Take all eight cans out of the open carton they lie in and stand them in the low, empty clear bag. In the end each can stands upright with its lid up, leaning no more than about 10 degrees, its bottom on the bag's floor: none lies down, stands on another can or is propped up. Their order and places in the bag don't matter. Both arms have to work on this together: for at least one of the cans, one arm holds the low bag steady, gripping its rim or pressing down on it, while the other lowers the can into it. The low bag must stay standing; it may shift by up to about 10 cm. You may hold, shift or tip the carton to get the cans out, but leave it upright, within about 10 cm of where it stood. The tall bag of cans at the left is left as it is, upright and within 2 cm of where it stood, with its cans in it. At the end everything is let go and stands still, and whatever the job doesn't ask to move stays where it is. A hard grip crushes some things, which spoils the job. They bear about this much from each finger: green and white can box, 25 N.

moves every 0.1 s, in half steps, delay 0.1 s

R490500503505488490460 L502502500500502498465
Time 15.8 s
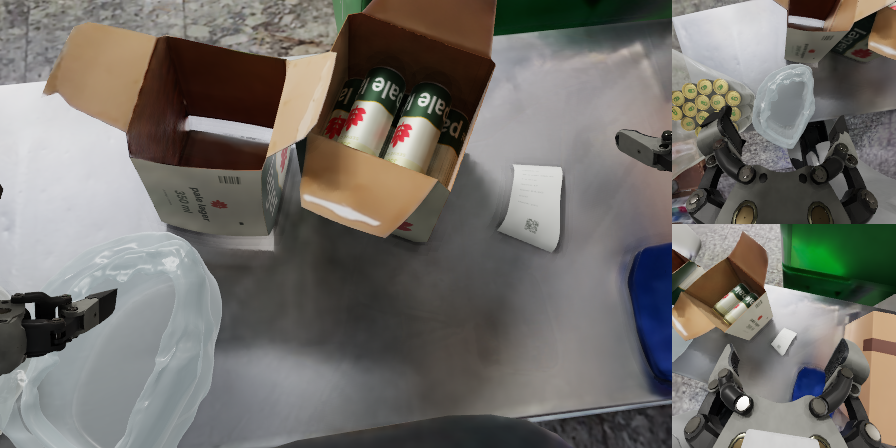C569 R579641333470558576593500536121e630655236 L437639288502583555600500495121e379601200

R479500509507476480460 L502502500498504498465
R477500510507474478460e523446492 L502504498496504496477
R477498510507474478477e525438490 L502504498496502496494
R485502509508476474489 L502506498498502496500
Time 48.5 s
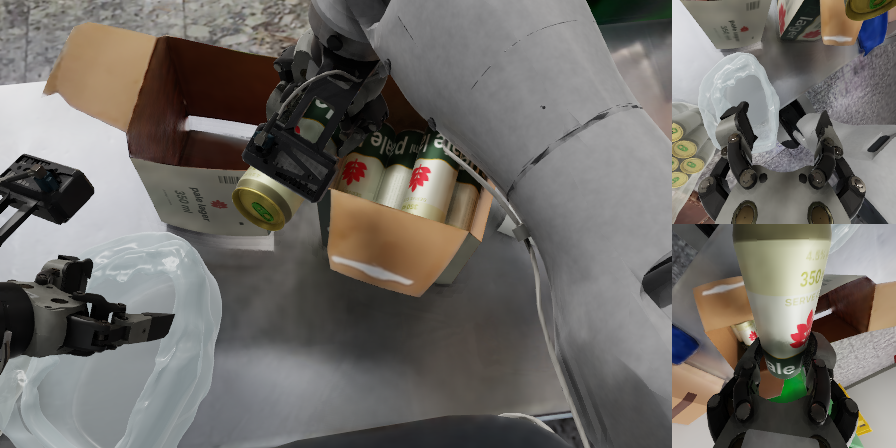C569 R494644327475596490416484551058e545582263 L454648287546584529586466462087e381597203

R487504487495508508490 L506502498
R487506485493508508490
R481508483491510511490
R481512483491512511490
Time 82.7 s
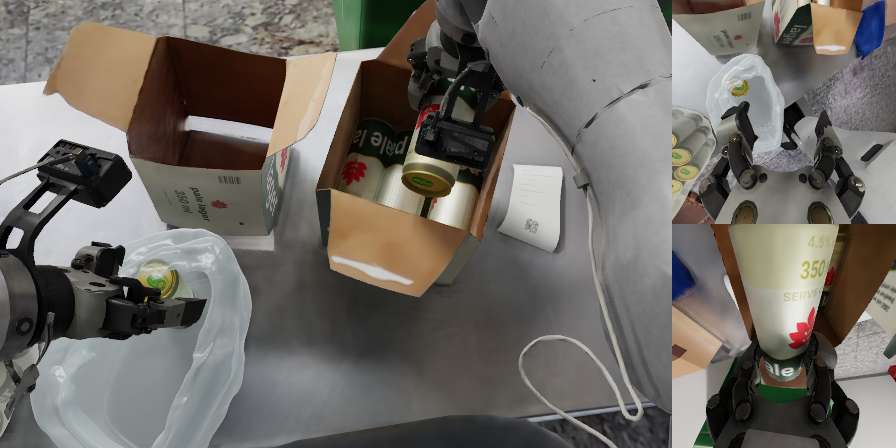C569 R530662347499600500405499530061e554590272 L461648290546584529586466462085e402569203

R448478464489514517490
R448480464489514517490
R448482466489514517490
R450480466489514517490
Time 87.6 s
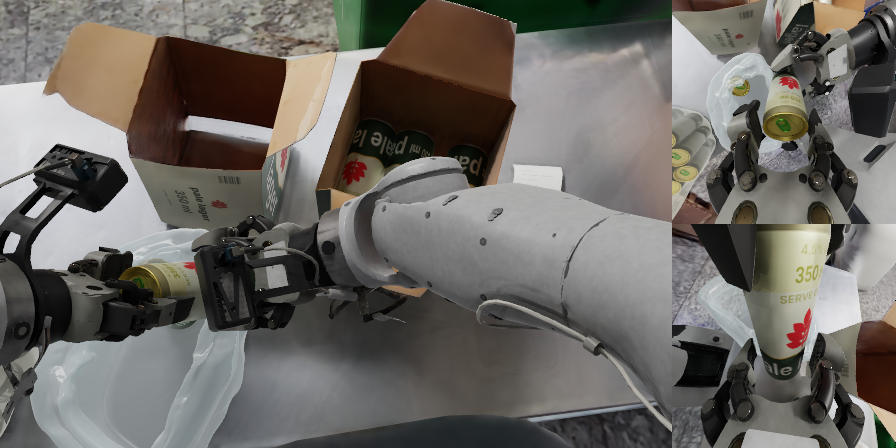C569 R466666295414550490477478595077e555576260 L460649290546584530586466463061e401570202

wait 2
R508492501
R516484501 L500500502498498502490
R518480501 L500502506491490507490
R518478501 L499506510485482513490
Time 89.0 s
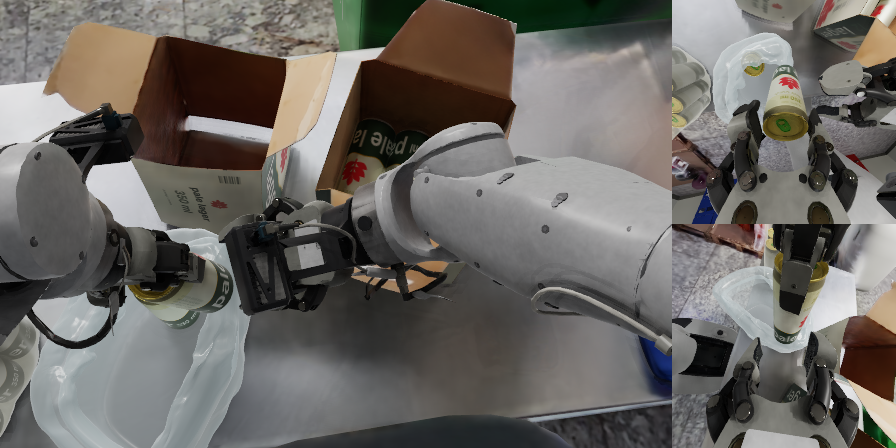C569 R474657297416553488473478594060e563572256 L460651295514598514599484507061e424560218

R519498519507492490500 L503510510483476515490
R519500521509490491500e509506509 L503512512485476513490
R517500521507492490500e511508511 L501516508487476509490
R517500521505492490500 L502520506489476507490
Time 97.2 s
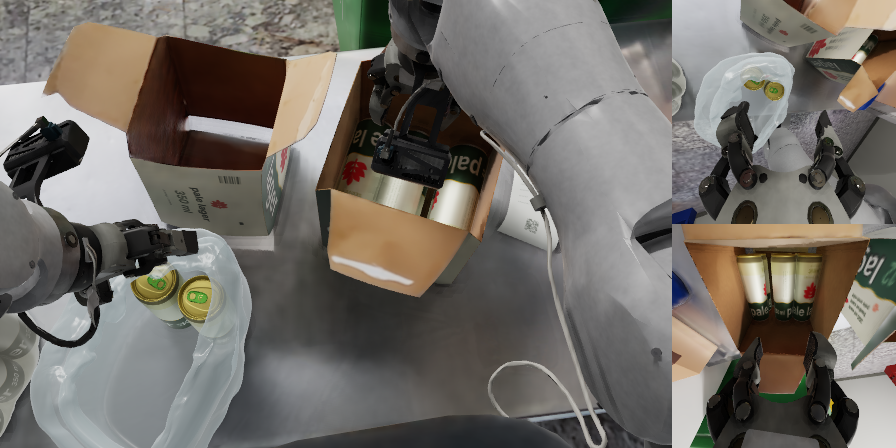C569 R521663343500600500404500529059e548589270 L455656300529591529592465518085e419561215

L512468465520546495500e439524452
L511474463518542497500e445526456
L510478465516538499500e450528463
L506484468516534501500e458526469
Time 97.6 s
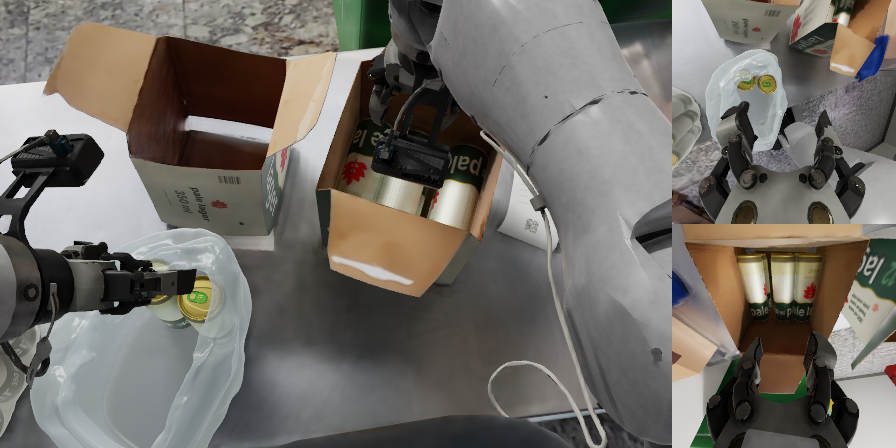C569 R521663343500600500404500529059e548589270 L457650292541586530591464479085e406566205

L508488472512528501500e468522474
L505492480508520501500e477518482
L503496488506512498500e487510489
L502498494e494504496
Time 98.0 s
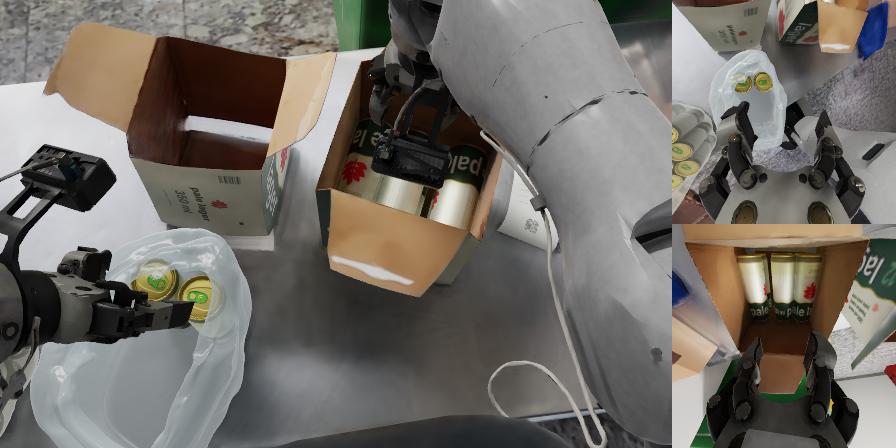C569 R521663343500600500404500529059e548589270 L458648288546584529586466463085e401570201

hold
hold
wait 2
R505526510
R511552521
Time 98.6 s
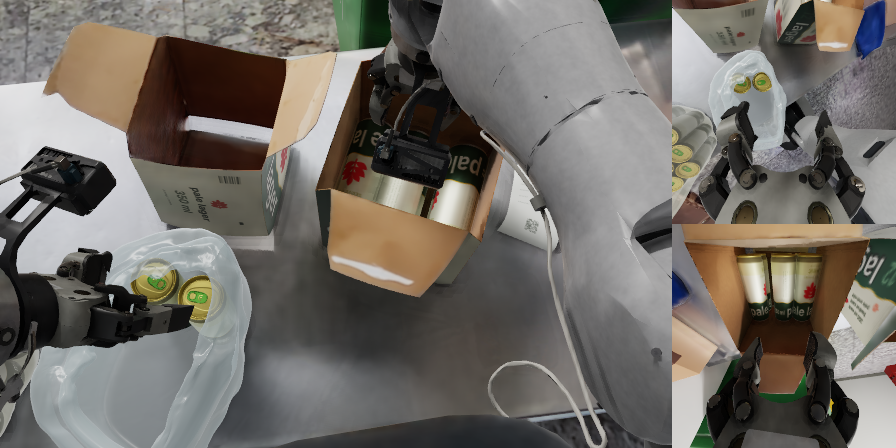C569 R521664344500600501404499529059e548590271 L458648288546584529586466462085e400570200

R513566521
R512566523498502500500
R511566517
R509568513
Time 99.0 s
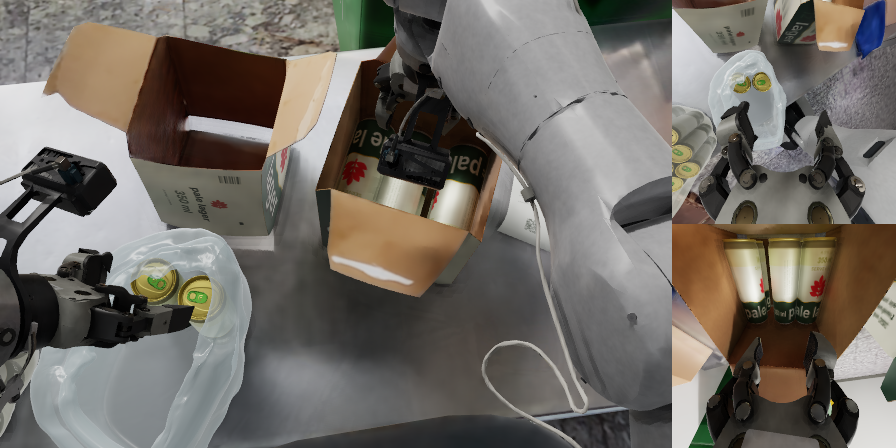C569 R524677349500600501405500530059e549597275 L458648288546584529586466462085e400570200

R504568504
R500570500
R498572496
R498572494e513536517
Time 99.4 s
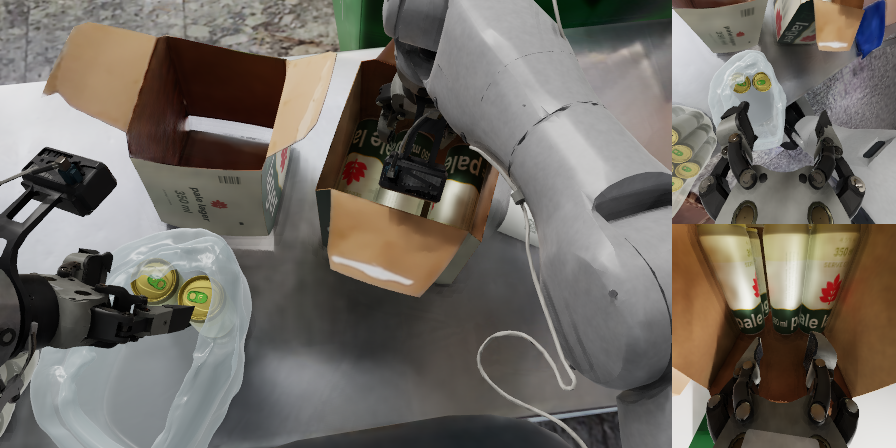C569 R525689350500600501405500530059e550603278 L458648288546584529586466462085e400570200

R498564494e513534515
R496556494
R500544496
R500536498
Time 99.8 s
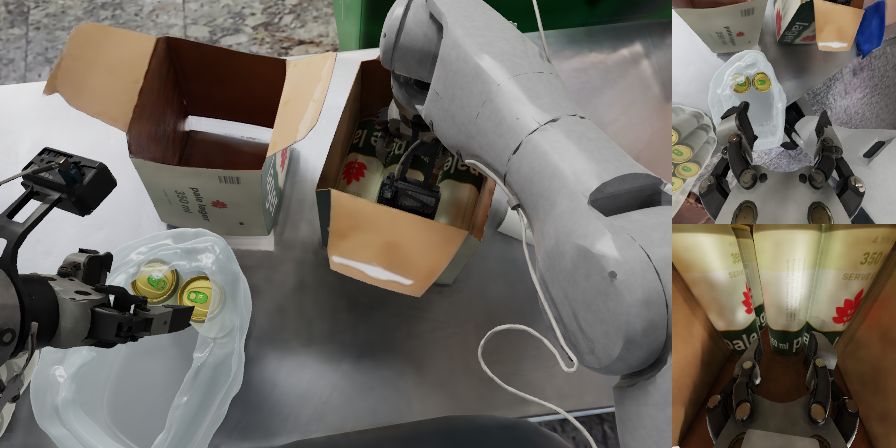C569 R525701349500600500405500530059e551609280 L458648288546584529586466462085e400570200

R506524496
R510518495
R508516495
R504518496
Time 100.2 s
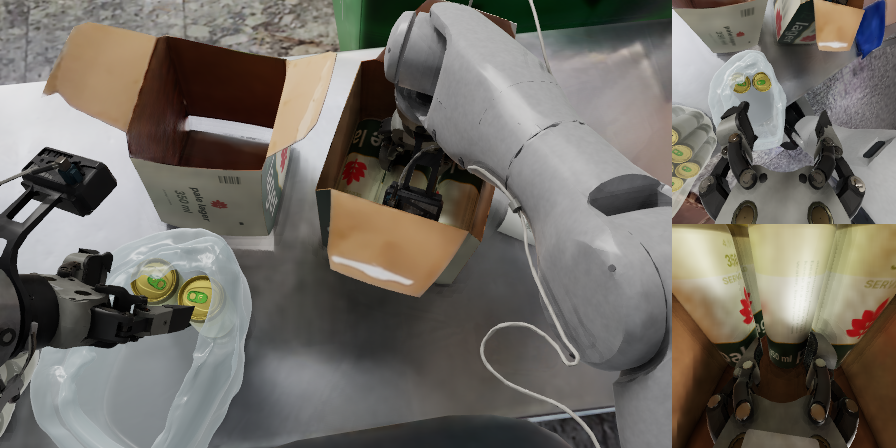C569 R527706349500600500405500530059e552611281 L458648288546584529586466462085e400570200

R500514496498500502487
R498508496498500502487
R498502498500500500491
R498502498500500500491
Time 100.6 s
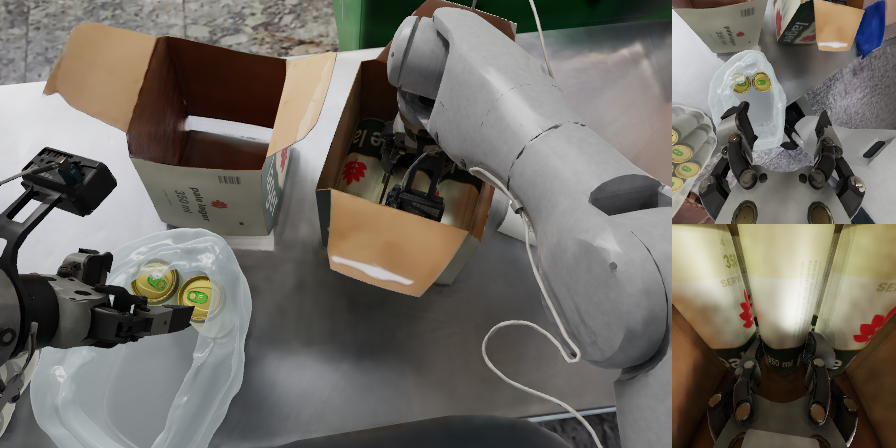C569 R527707349500600500405500530056e553611282 L458648288546584529586466462085e400570200

R500502498498500500491
R500502502
R502502506
R504502506
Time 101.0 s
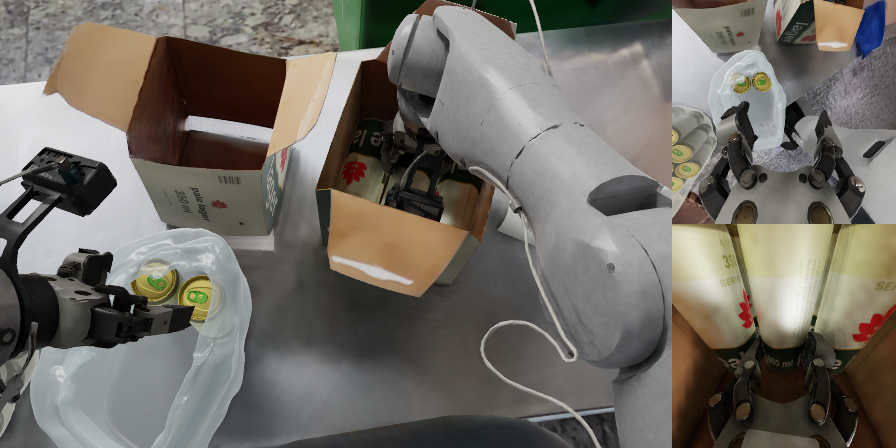C569 R527707349499600499405500530056e553612282 L458648288546584529586466462085e400570200

R504502504
R504502502502500500514
R504502502502500500507
hold
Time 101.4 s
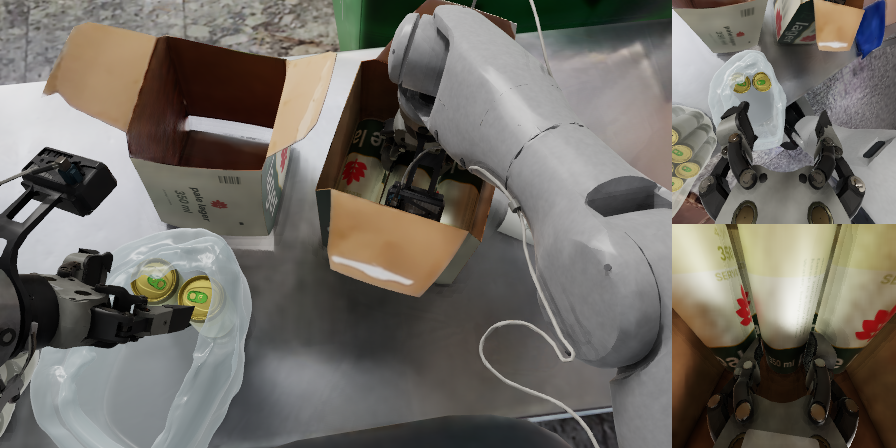C569 R527708350499600500405499530060e553613282 L458648288546584529586466462085e400570200

hold
hold
hold
R502490500
R500478498
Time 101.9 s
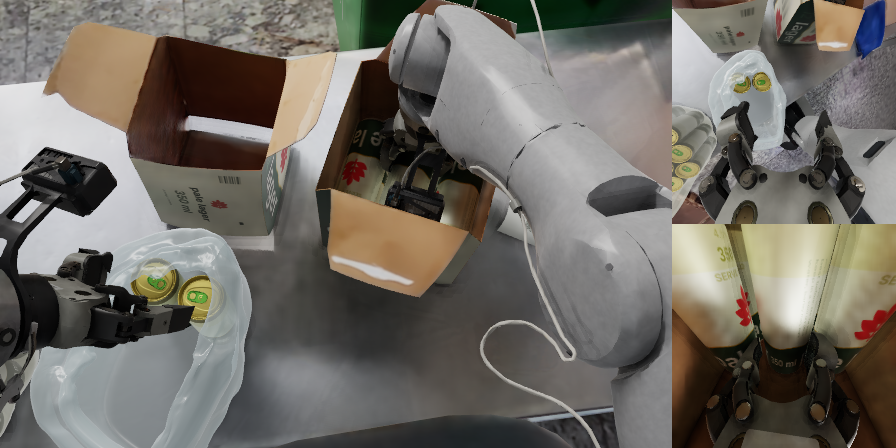C569 R527707350499600500405499530061e553612282 L458648288546584529586466462085e400570200

R498488494
R497502492
R495514492
R496518494
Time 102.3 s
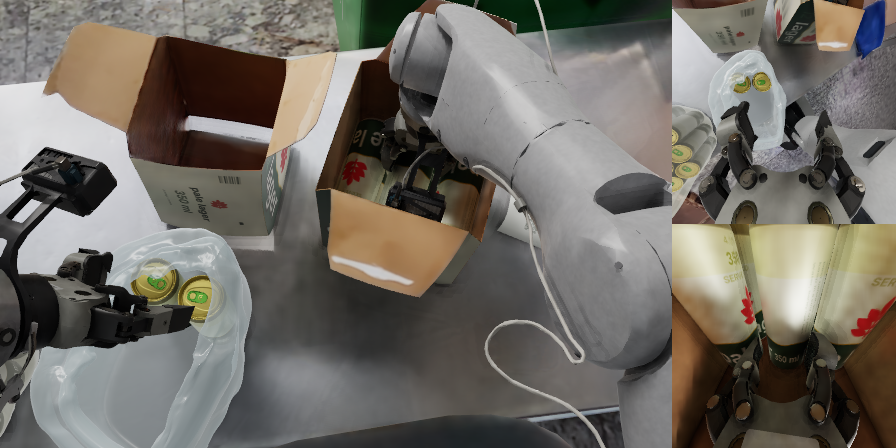C569 R527706349499600501405499530061e553610281 L458648288546584529586466462085e400570200

R498520496
R498522494
R500518494
R500516494
